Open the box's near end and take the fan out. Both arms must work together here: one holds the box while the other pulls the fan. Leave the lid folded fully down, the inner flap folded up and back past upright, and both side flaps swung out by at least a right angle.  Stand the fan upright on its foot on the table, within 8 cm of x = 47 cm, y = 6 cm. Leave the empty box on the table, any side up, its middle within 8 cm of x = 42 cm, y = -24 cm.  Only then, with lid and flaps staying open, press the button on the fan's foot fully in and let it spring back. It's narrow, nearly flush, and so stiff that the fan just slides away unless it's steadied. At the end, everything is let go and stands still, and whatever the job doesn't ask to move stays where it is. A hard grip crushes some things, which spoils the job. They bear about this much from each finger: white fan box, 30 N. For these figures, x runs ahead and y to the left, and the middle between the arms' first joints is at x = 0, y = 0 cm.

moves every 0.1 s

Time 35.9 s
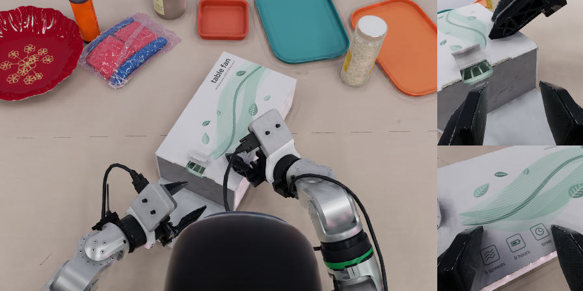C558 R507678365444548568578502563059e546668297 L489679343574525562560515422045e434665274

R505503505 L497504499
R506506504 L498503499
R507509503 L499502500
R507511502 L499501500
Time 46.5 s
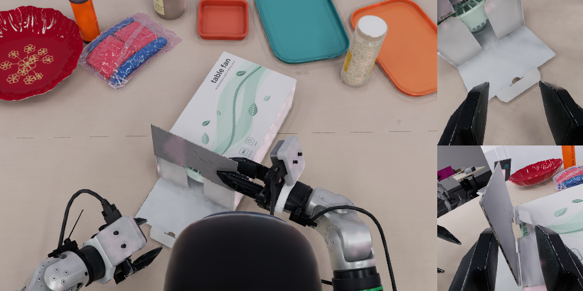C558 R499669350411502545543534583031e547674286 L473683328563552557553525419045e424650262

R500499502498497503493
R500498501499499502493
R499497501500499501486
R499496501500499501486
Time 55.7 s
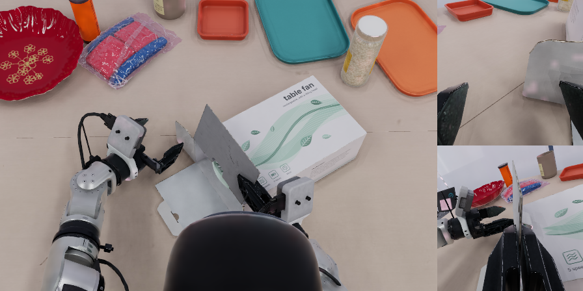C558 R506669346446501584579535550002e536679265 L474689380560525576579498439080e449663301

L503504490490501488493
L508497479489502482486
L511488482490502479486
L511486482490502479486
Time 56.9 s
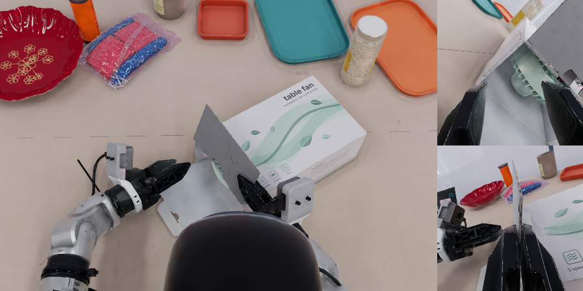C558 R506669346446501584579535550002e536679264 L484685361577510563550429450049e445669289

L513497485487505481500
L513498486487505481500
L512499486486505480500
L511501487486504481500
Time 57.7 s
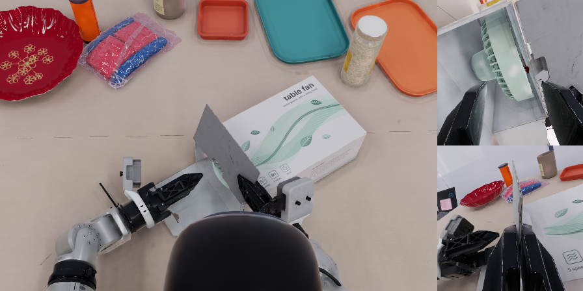C558 R506669346446501584579535550002e536679264 L491684353584498554517406470049e448671288

L507502496494502492500
L508502497494502492500
L508501498496501492500
L505500498497501495500
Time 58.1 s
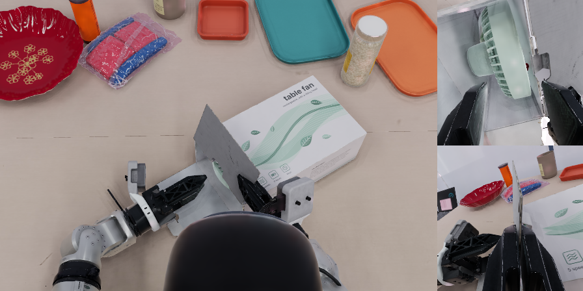C558 R506669346446501584579535550002e536679264 L493685353584495553510403476049e449671288

L503500499499501497500
L502499499
hold
hold
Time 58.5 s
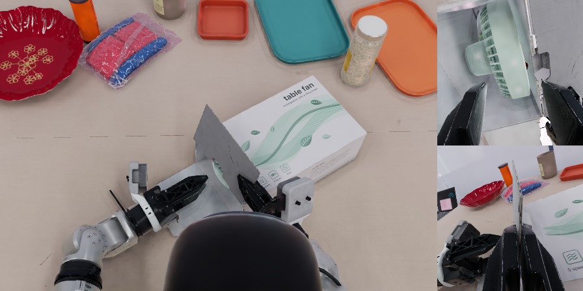C558 R506669346446501584579535550002e536679264 L493685352585494553508403476049e450671288

hold
hold
hold
hold
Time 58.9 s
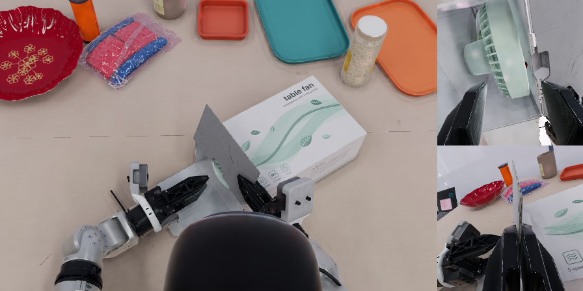C558 R506669346446501584579535550002e536679264 L494684352585494553507403476049e450671289

hold
L506501506
L512503511
L515504512
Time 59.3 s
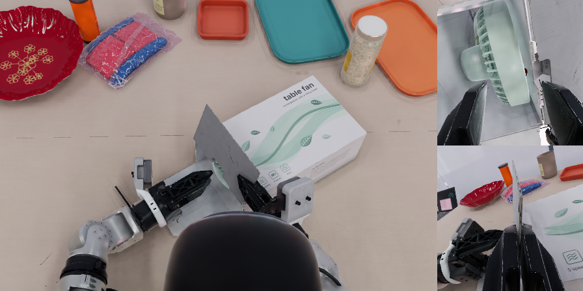C558 R506669346446501584579535550002e536679264 L495684354584492553506403476049e451671290

L515506509
L514505508
L515504508
L510503505499500501460
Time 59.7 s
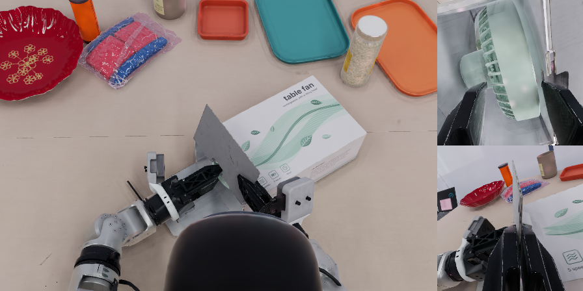C558 R506669346446501584579535550002e536679264 L501685358584493553506403476045e455670294

L506502502499500501460
L503500500500500501460
L502499499500501501460
L497499496500501501460
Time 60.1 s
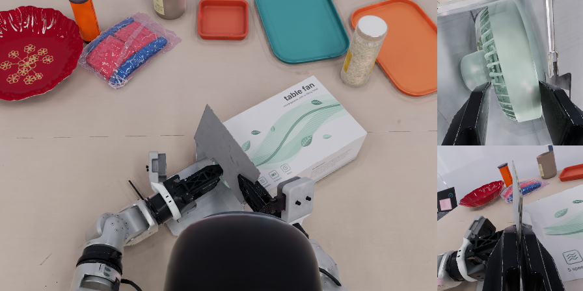C558 R506669346446501584579535550002e536679264 L501685358584493554507403477041e454670294

L493499493
L483499486
L476499481
L471498479
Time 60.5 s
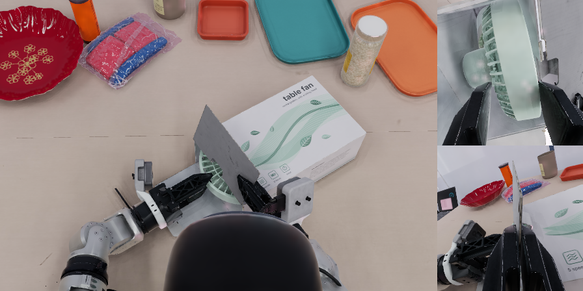C558 R506669346445501584579535551002e536679264 L494686353584494553508403477040e450671290

L471497479
L481497486
R502500502 L483496487
R505499503500503500498 L481496486
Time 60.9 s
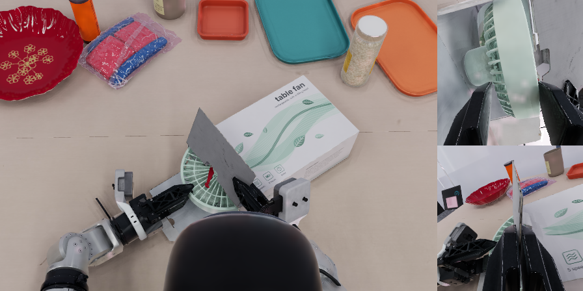C558 R503669345442501581576536554002e536679264 L487686349584495553509403477039e446671285

R505499503500503499498 L479496485
R508499505500505498498 L485496490
R509499505501505498498 L488496491
R509499506501505498498 L487497491
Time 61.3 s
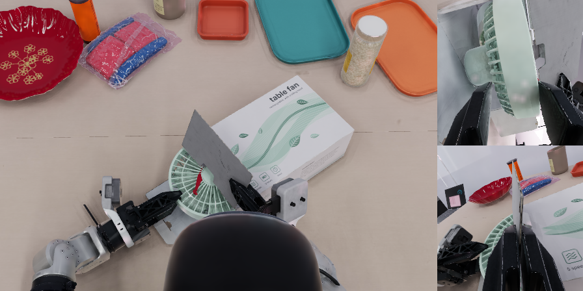C558 R502669344441501581575537555002e536679264 L483686346585495553509403478039e443670283

R509499506501505499498 L486497491
R511499506501506499498 L487497491
R512499507501506498498 L488497492
R512499507502506498498 L488497492
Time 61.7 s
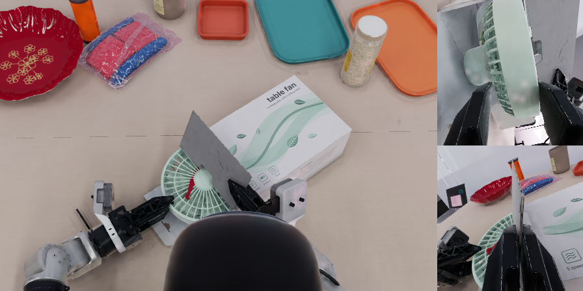C558 R502669344440501580575538555002e536679264 L480686344585495553508403478039e441669282

R511499507501506498498 L488497493
R511498506502506498498 L489497493
R510499506501506498498 L491497496
R509499505501505499498 L493497497
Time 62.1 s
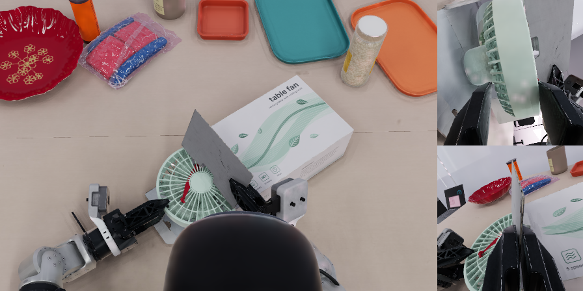C558 R503669345441502581576537554003e536679264 L478686343585495552508403478039e440669281

R509499505501505498498 L494497498
R509499505501504498498 L494497498
R509499505501504498498 L494497498
R508499504501504499498 L495497498
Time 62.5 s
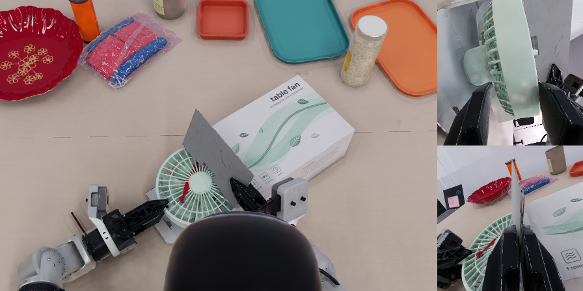C558 R503669345442502581576537553003e536679265 L478686342585495552507403478039e440669280

R508499504502504499498 L495497498
R508499504502504499498 L495497499
R508499504501504498498 L495497499
R507499504501504498498 L496497500
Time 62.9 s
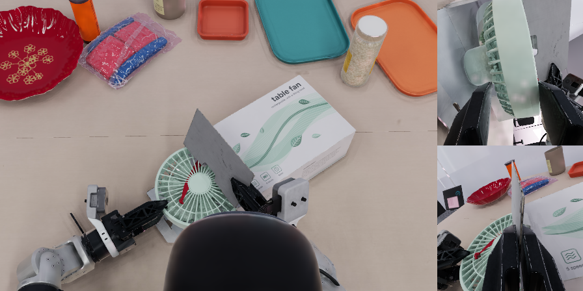C558 R503669345442501582576537553003e536679264 L478686342585495552508403478039e440669280

R507499504501503499498 L496497500
R506499504501503499498 L496497500
R506499503501503499498 L497497500
R505499503501503499498 L497497501
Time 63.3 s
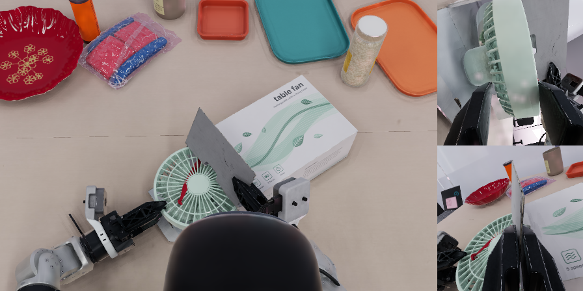C558 R504669345444502583577537552003e536679264 L477686342585495552507403478039e440669280

R505499502 L498497501
R503499501 L499498501
R502499501 L499498501
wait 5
Le489491500
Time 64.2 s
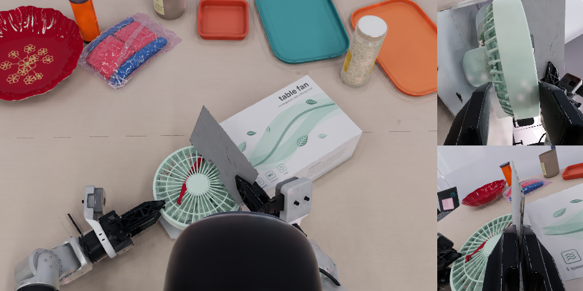C558 R505668346445501583578536551003e536679264 L477685342585494552508403477039e439668280

Le478481503
Le474473508
L502502500e483480508
L502503500498498498490
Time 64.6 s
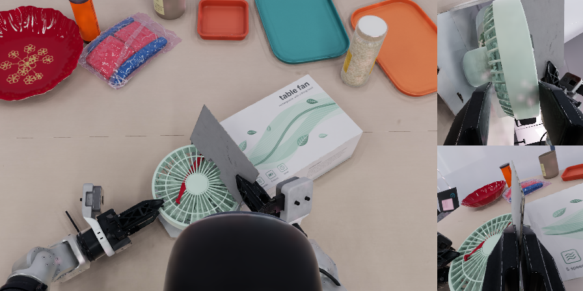C558 R505668346446501584579535551003e536679264 L476685342585494553508403476039e432661282

L502503499
R498500499
R497500498
R496500498
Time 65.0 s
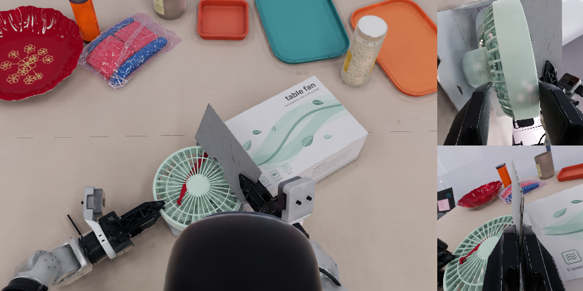C558 R506668346447502585580535549002e536679264 L477685342584494553507403478039e432661282

R496500498
R496500498
R496500498
R496500498
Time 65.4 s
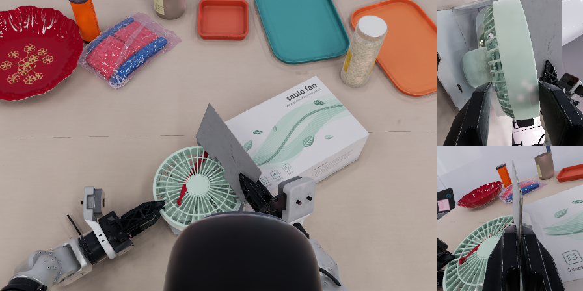C558 R506668346447502585580535549002e536679264 L477685342584494553507403478039e432661282

R496500498
R497501498
R498500499
R498501499
R498501499
R498501499
R498500499
R498500499
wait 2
L500500500500500500525
L500500500500500500525
L500500500500501500521
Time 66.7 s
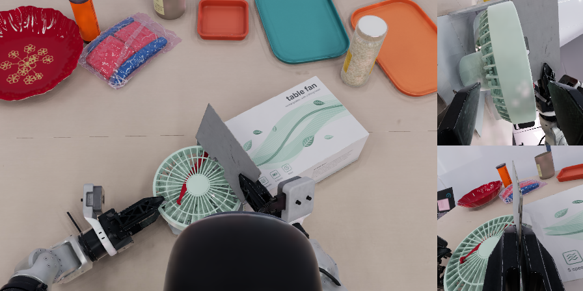C558 R506668346447502585580535549002e536679265 L477684343584492554507403476061e432661282

L500504498
L500505497
L500506497
L500504498
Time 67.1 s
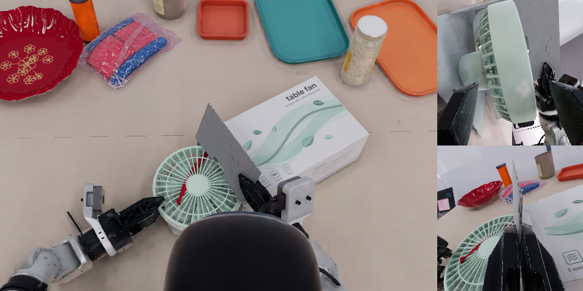C558 R506668346447502585580535549002e536679265 L476684342584493553507403476063e432661283

L500503498
hold
R499501501 L503500501498493499500
R499501503500501500498 L506499503497486499500
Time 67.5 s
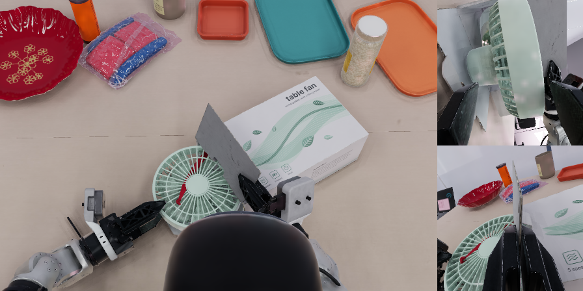C558 R506668346447502585580535549002e535679265 L477687341582496557509402480063e432662280

R498501507500503500498 L508494509497482497500
R498500510500505500498 L508491514498482497500e515518478
R499500512500507499498 L506491517497482497500e519520482
R501500510501506499498e498500505 L501492512499488500500e513512489
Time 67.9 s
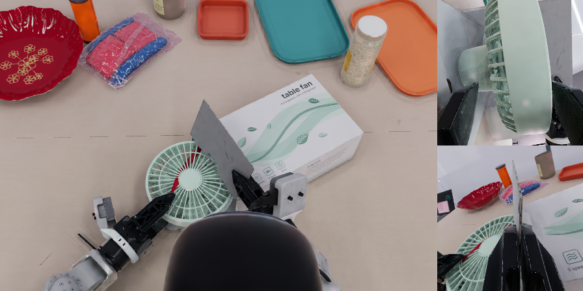C558 R504668348449502586580536547002e533679266 L480686345569497573509401488063e436667273

R502500512501507499498 L500494512499490501500
R503500509501505499498e502500505 L501496507499494500500e508506496
R505500507500504499498e505500504 L501497504500496499500e506505497
R504500509500506499498 L502497506499493500500
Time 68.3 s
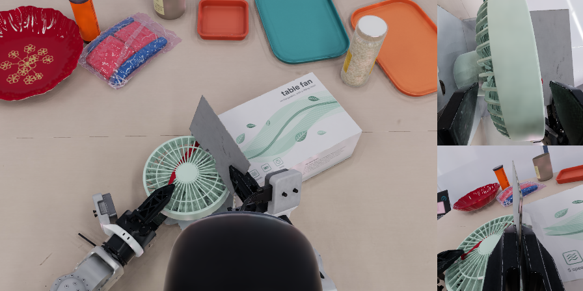C558 R503668350450502587582534546002e534679267 L480685347563498578510401489063e438669271

R505500509500506500498e503500504 L503498504499495500500e509506496
R504500512500508500498 L504496508498491499500
R505500509501506500498e503500505 L502498506499494500500e511507496
R505501512500508500498 L504497507498491500500
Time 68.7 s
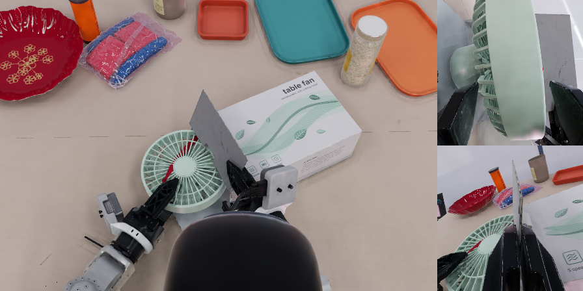C558 R502668353454502589583535543002e534679269 L481685350555501583510401494063e443672270

R506500509500506500498e503500505 L502498505498494500500e511506496
R505500512500508500498 L504496507498491499500
R506500509500507499498e502500506 L502497505499494500500e512506498
R505501512500508499498 L504497506498491500500
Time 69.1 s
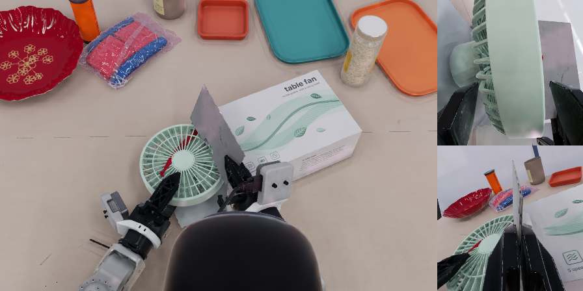C558 R501668355457502590585535539002e534679271 L482685352547503588511401498063e448674269

R506500509500506499498e502499506 L503498504498494501500e512505498
R505501512500508500498 L505496506498492500500
R506501510500507500498 L504497504499495500500
R507501508500506500498e502500504 L504496502500497499500e510503499
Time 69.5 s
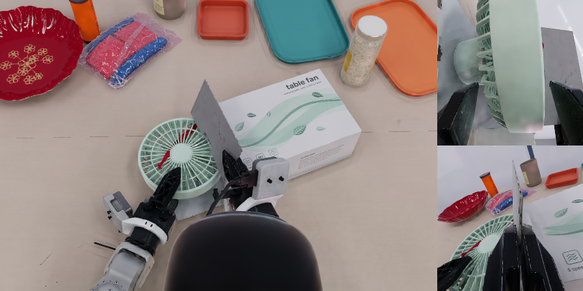C558 R500668357461502592586535536002e533679273 L482685354539506592511401502063e452676268

R506500508500506499498 L506496503499496500500
R507500508500506499498e504499506 L506495503500497500500e511503500
R507501510500507500498 L505495504500494500500
R507501508500505500498e503499505 L505495503500497500500e508502501
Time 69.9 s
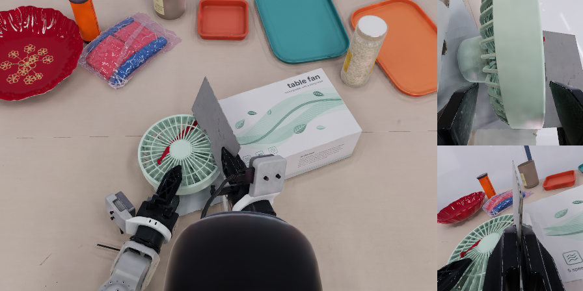C558 R500668358463502593587534535002e534679275 L482685355534508594511401505063e455676268

R506501509500506500498 L506495504500495499500
R506500507500505500498 L507495502
R507500506500505500498 L508495500499494500500
R508501504500504499498 L511494497498491500500
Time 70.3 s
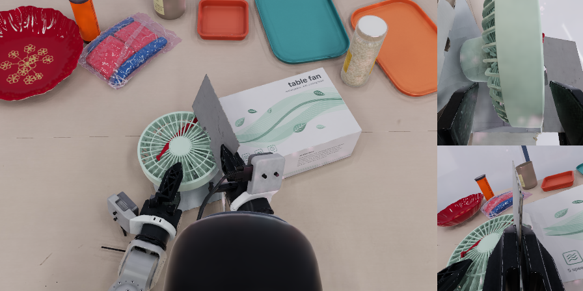C558 R500668360464502593588535533002e533678276 L482685356527510596511401508063e458677268

R507500504500504500498e501500501 L510494497500493499500e515501495
R507500504500504500498e501500501 L507495498501497500500e503500499
R508500504500504499498e501500501 L506495498e494499501
R507500504500504499498 L509495497500496499500
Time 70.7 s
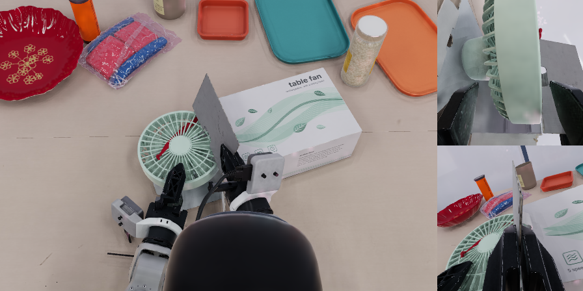C558 R500668360465502594588534532002e533678276 L482685356519512597511401510063e461677267

R507500503500503500498 L510494497500496498500
R506501503 L509494498
R504500502 L507495498
R502500501 L507496499
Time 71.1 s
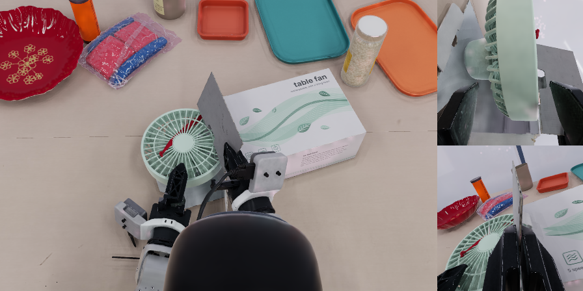C558 R501668360467502594589535530002e534678276 L483685355515512598510401511063e462677266

L507496499
L507496499
L506496499
L504497499
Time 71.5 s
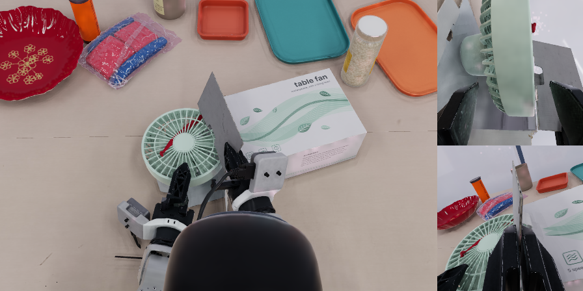C558 R501668361467502594589535530002e534678276 L484684355516512598510401510063e463677266

L502499499
hold
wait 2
L495500509
L491500518
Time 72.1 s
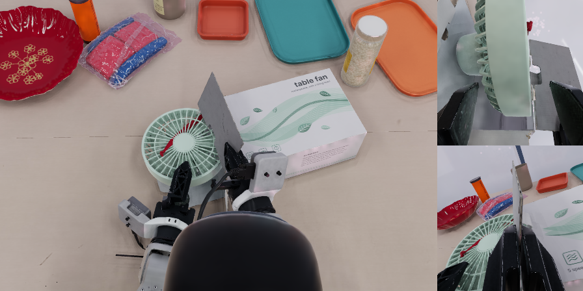C558 R501668361467502594589535530002e534678276 L485683355517511598510401509063e463678267

L492502516499501500485
L494504507498500500485
L497502502499500500491
L498499502
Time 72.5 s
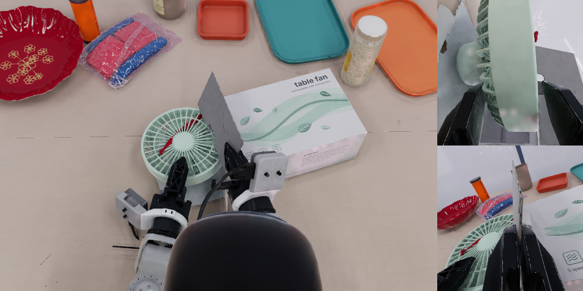C558 R501668361467502594589535530002e534678276 L483684359517512598510401511049e462678270

L498499502
L498499502
L499499502
L500499501501500499460
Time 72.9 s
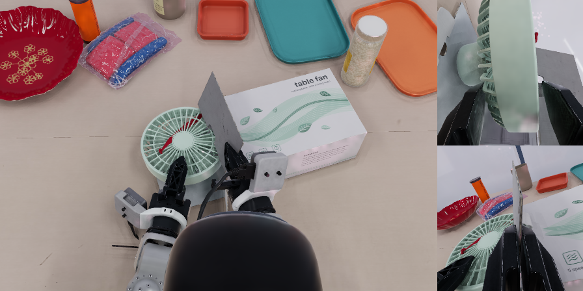C558 R501668361467502595589535530002e534678276 L483684359517512598510401511045e462678270

L500499500501500500460
L500498500501500500460
L500498500501500500460
L500498500501500500460
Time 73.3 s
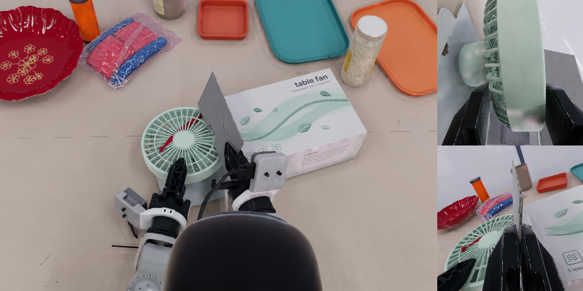C558 R501668361467502595589535530002e534678276 L483684359517512598510401511041e462678270

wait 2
R503500499500501500498 L501499499501501499490
R506500499500503500498 L501499499501503498490
R512500499500505500498 L501498498501505498490
R516500499500506499498 L501498497500506499490
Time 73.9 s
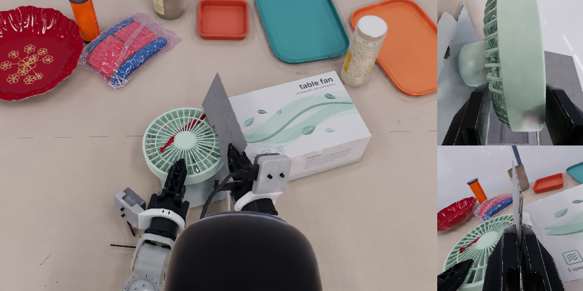C558 R503668360469502595589535528002e534678275 L483684359520512597510401510041e460677270

R521500499500508499498 L501498497500507499490
R524500499500510499498 L501498497500508499490
R526500499500511499498 L500496499500509500490
R527500499501511499498 L498496500500509501490
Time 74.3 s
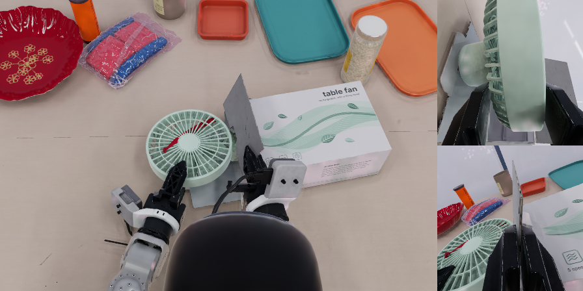C558 R509668359478502598591536520002e534679272 L484684358530512595511401509041e456677270

R531500498501511499498 L493490502499509505490
R535500497500512499498 L488485504498510508490
R537499497500512499498 L485481507498510510490e483493513
R536500497500512499498 L484480510498509510490e486493517
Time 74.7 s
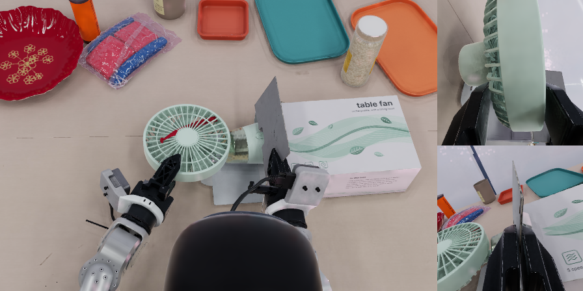C558 R521668358493502600593535506002e536679269 L481679359543517589523403507041e448674275

R536500497500508499498 L485475511498505514490
R536500497500504500498 L484471511498501519490
R535500497 L484474509499498517490
R529500498 L484480508500497512490e498496514
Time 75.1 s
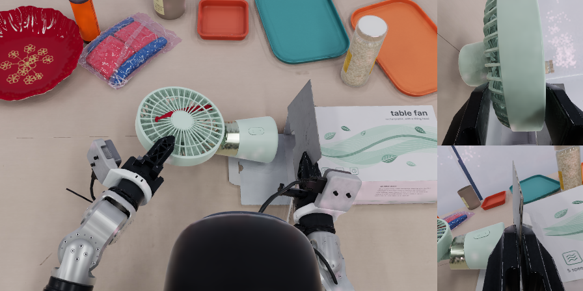C558 R533668356498502600594534502002e540679266 L478671362542526587542410507041e444671281

R524500498500500500498 L484486507499497508490e503499511
R515500499 L486490506500497506490
R513500499 L485493506500497505490
R513500499 L486495505500497503490
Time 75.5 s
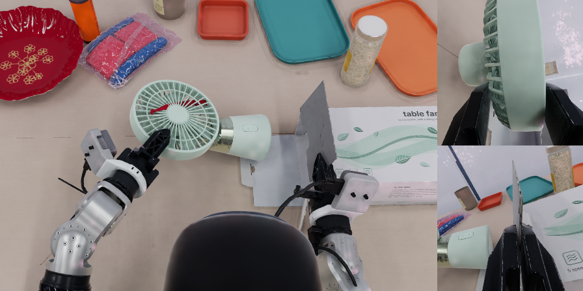C558 R538668356497502600594534502002e543679265 L476668364541529587547412507041e445671284

R514500499 L485495506500496503490
R514500499 L484496506500496502490e505501505
R511500499500500501498 L487495505500497502490e507502506
R511500499 L487496505500498502490
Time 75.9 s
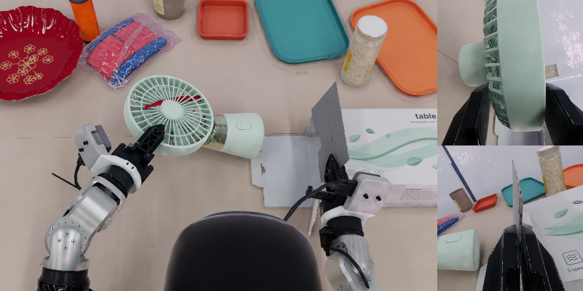C558 R543668355498502600594534501002e545678265 L474667365539529587550414506041e446671285

R508500499 L486497505499497503490
R506500499 L488498504499497502490
R503500500 L490498503499497501490
L492499503e504501503
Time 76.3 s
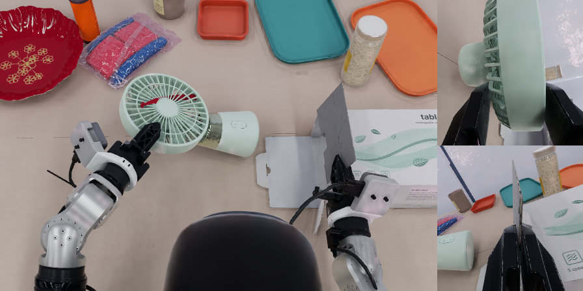C558 R545668355498502600594534501002e546678265 L472667365538530587552415507041e446671286

L493499503e504501503
L493499503
L493499502
L495499502
